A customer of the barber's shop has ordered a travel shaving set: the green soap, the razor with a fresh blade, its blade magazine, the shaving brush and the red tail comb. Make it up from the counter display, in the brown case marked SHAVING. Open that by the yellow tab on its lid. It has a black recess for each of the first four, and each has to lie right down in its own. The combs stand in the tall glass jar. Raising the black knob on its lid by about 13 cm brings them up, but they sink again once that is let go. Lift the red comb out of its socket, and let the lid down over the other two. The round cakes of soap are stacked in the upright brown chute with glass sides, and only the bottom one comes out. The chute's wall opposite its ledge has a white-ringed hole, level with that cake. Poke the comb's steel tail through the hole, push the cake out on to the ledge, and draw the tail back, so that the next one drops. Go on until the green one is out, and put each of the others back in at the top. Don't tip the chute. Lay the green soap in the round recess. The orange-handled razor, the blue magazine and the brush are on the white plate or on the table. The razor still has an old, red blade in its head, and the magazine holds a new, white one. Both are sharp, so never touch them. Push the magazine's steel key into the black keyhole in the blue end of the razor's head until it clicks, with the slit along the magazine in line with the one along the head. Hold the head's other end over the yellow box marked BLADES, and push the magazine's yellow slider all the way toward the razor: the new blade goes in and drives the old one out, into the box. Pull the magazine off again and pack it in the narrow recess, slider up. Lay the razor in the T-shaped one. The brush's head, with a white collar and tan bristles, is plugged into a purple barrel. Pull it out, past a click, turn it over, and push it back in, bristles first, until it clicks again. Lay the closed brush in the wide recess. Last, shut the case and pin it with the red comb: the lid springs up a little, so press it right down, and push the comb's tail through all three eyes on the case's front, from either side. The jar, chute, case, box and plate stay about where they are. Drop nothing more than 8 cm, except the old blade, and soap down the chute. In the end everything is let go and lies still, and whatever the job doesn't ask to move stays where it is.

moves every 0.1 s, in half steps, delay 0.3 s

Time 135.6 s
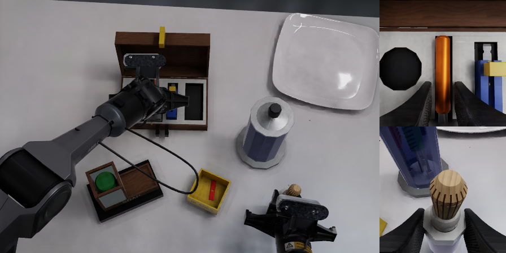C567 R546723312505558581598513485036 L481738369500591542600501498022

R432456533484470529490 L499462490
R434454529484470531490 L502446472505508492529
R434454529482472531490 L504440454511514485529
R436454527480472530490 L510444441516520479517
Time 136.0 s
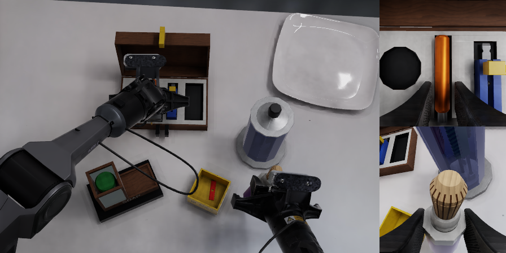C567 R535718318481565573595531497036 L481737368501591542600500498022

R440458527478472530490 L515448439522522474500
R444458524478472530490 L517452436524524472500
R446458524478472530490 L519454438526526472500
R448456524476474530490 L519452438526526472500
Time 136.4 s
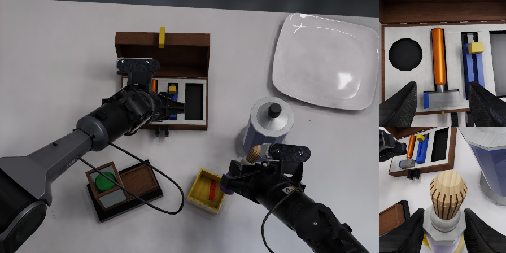C567 R524710323457566561587549507036 L481727361511587548599493490050

R450454522476474528490 L519450438526526470500
R459460515478478524490 L517450438526526470500
R469470512481482517490 L513450439526526470500
R483484507489490509490 L509450437526524470500
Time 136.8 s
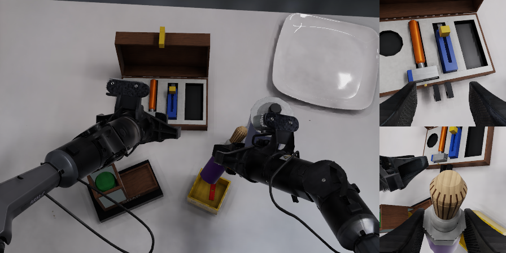C567 R515703327438564545576564512036 L483720350531577556595481474050

R492494503494496502490 L505448435528522470500
L501448436528522470500
L501450434528522470500
R498500504 L513454433526524468500
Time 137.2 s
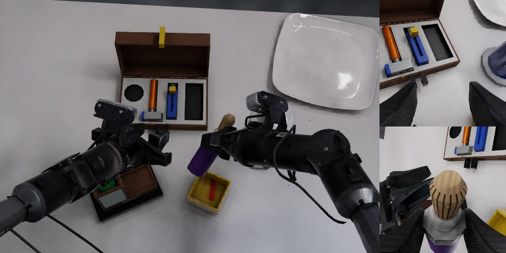C567 R510698329428561533568573512036 L484712339552562559585470457050

R498498504 L521458434524524470500
L519470456519518481500
L528476468515516485500
L534482475511514487500
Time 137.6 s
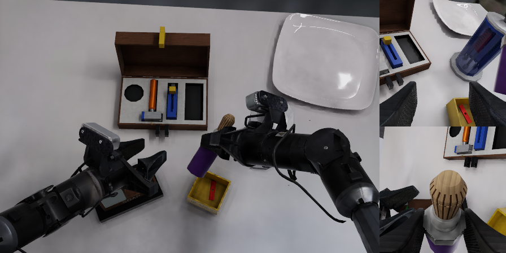C567 R510698329428562532568573511036 L485705327568543559573463443050

L536484477511514487500
L531492482507512487500
L519498490503506492500
L518502497502504494500
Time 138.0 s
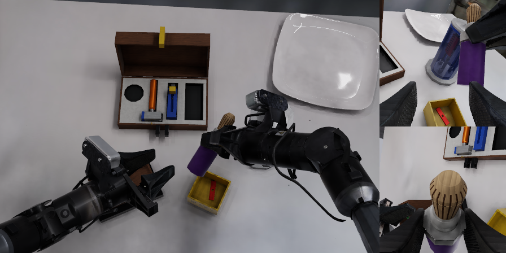C567 R510698330428562532568573511036 L490701320578532554562462432050

L516504499
L516504501502502498500
L518502503502502496500
L518500503
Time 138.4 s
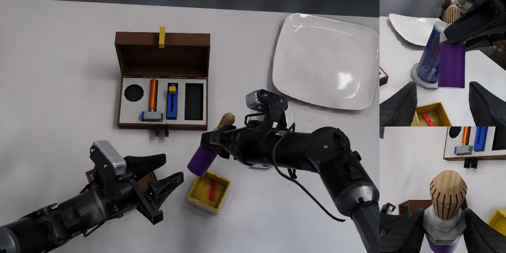C567 R510698330428562532568573511036 L494700317582526550557461428050

L520496502504500496500
L515494507
L509494509
L505496512
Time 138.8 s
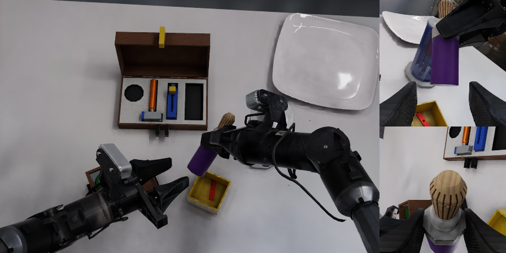C567 R510698330428562532568573511036 L497701316584526548554460426050

L505496512
L505496512
L503496512
L503496508
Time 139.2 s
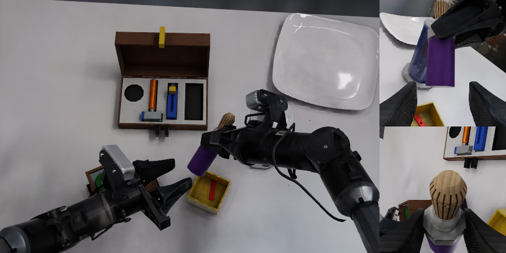C567 R510698330428562532568573511036 L498701316584525548554461426050

L500498504
hold
hold
hold
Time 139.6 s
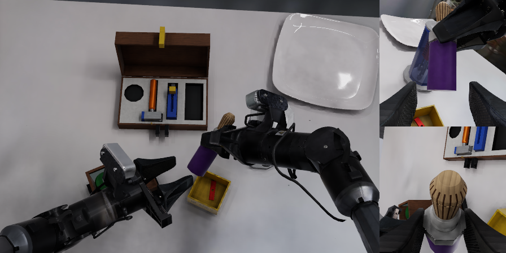C567 R510698330428562532568573511036 L498701317584524549554461426050

L517502509504502496500
L527506518508502493500
L532504520511502491500
L529502516508500493500
L525500512506500496500
